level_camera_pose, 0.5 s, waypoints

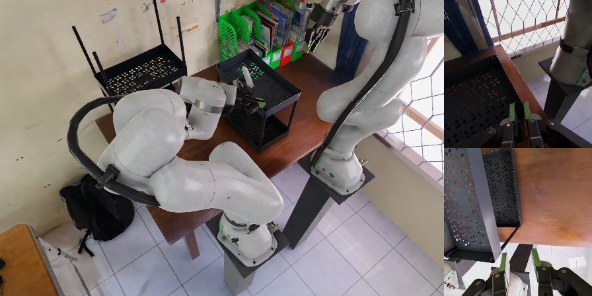R 363 812 1054, -28 94 -19, 76 34 55, 36. L 144 857 791, 84 48 24, 28 0 -96, 14. Camera 1219, 0 83 56, 100 1 0
R591703513472594481576534555036 L536714448584548524528500404014

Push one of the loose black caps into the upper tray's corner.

R591703514471594481576534555036 L540715449587544523526500403000
